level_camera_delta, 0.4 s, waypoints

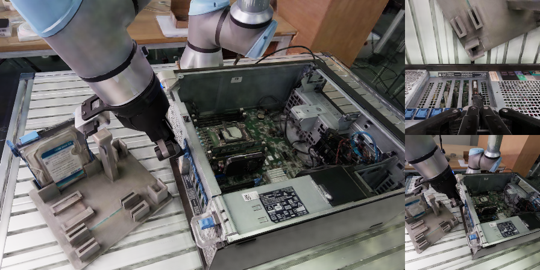R -7 362 306, 40 91 14, -31 -1 95, 0. Camera 512, 8 71 70, 99 -11 0

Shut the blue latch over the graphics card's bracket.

R502506501500500500500
